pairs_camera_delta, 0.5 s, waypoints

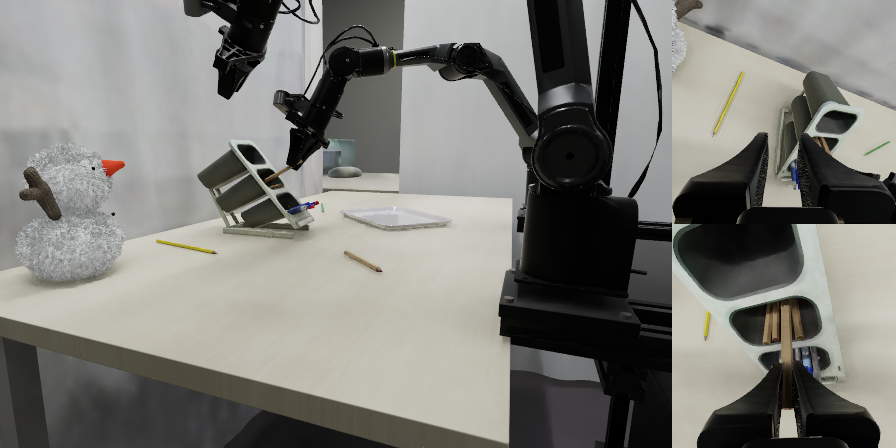R -87 -131 878, -45 89 3, 38 16 91, 7. L -172 -226 685, -46 62 64, 23 -60 76, 24. Camera 181, 0 -98 -18

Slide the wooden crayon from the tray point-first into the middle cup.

R: position x=-20 y=+11 z=+10 rotation rx=+0.4 ry=-0.3 rz=-0.1 grip=-7 | L: grip=-1
